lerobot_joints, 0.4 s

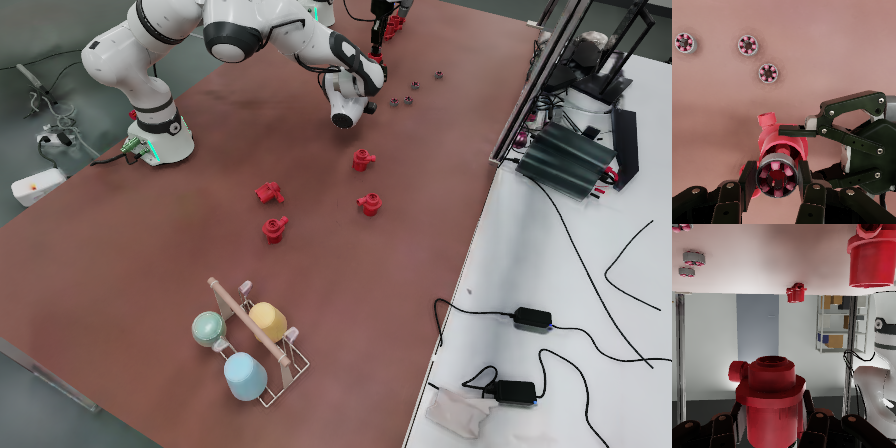R joints 2 53 38 -103 96 124 20, 458 71 175, -12 99 1, -99 -12 -4, 49. L joints -42 19 -5 -104 2 123 -53, 457 80 227, 2 0 -100, 13 -99 0, 35. Camera 853 -1126 859, -22 56 -80, 89 44 6
{"right_j1.pos": 1.9, "right_j2.pos": 53.3, "right_j3.pos": 38.4, "right_j4.pos": -103.4, "right_j5.pos": 96.2, "right_j6.pos": 123.7, "right_j7.pos": 20.4, "right_grip.pos": 58, "left_j1.pos": -42.1, "left_j2.pos": 18.7, "left_j3.pos": -4.8, "left_j4.pos": -104.2, "left_j5.pos": 1.9, "left_j6.pos": 123.3, "left_j7.pos": -53.3, "left_grip.pos": 42}

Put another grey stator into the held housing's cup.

{"right_j1.pos": 1.9, "right_j2.pos": 53.3, "right_j3.pos": 38.4, "right_j4.pos": -103.4, "right_j5.pos": 96.2, "right_j6.pos": 123.7, "right_j7.pos": 20.4, "right_grip.pos": 12, "left_j1.pos": -42.2, "left_j2.pos": 20.2, "left_j3.pos": -4.7, "left_j4.pos": -103.3, "left_j5.pos": 2.2, "left_j6.pos": 123.8, "left_j7.pos": -53.6, "left_grip.pos": 0}
